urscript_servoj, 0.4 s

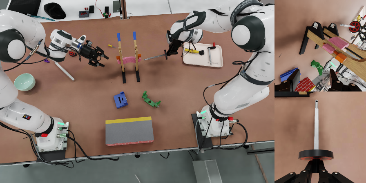R joints 12 12 9 -137 33 150 -100, 474 -305 89, 0 32 -95, 100 5 1, 17. L joints -26 18 5 -130 -73 112 20, 394 159 151, -32 -82 -47, 38 -57 73, 62. Camera -264 -18 1050, 42 -2 -91, -8 -100 -1
servoj([0.2020, 0.2036, 0.1543, -2.3846, 0.5783, 2.6212, -1.7513]) # right
rq_move(206) # right
servoj([-0.4505, 0.3110, 0.0806, -2.2655, -1.2822, 1.9605, 0.3419]) # left
rq_move(77) # left

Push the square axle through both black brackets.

servoj([0.2034, 0.2089, 0.1529, -2.3763, 0.5791, 2.6196, -1.7522]) # right
rq_move(255) # right
